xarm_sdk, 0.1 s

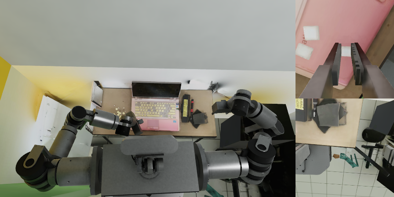R 298 -440 248, 1 1 -100, 2 -100 -1, 78. L 292 52 31, 8 -19 -98, -92 -39 0, 11. Camera -29 14 1351, 37 -3 -93, -4 -100 1
right.set_servo_cartesian([297.7, -440.3, 247.9, -179.3, -0.6, 1.0])
right.set_gripper_position(846)
left.set_servo_cartesian([292.0, 51.8, 31.3, 180.0, -11.9, -66.8])
left.set_gripper_position(119)

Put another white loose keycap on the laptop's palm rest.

left.set_servo_cartesian([295.2, 54.4, 32.0, 180.1, -11.8, -66.2])
left.set_gripper_position(53)
